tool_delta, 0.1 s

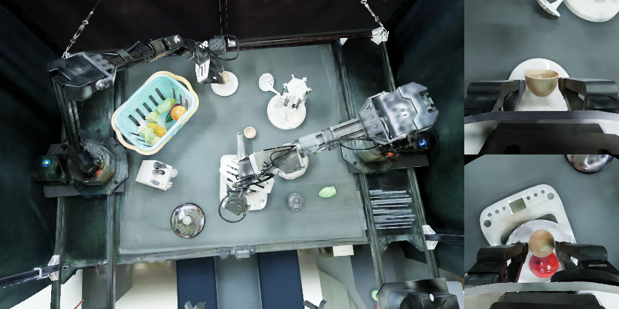R 23 857 117, -17 98 -7, -91 -13 40, 35. L -39 913 499, 68 73 -10, 3 -16 -99, 38. Camera 964, -1 97 23, 100 1 0

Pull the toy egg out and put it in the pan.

R501495516501499498465 L498504506499500501462
